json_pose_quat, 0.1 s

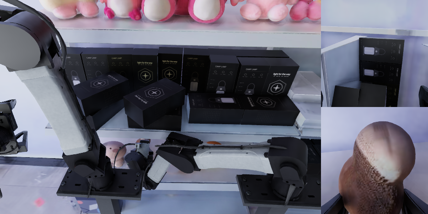R 373 185 -272, 98 7 -20, 6 -100 -7, 57. L 114 486 123, 96 17 -21, 20 5 98, 98. Camera -315 60 499, 80 4 -59, 6 -100 0
{"right": {"position": [0.373, 0.185, -0.272], "rotation": [0.047, -0.774, 0.001, -0.632], "gripper": 0.057}, "left": {"position": [0.114, 0.486, 0.123], "rotation": [0.408, 0.496, 0.599, 0.479], "gripper": 0.098}}

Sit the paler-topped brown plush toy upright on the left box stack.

{"right": {"position": [0.373, 0.186, -0.272], "gripper": 0.052}}
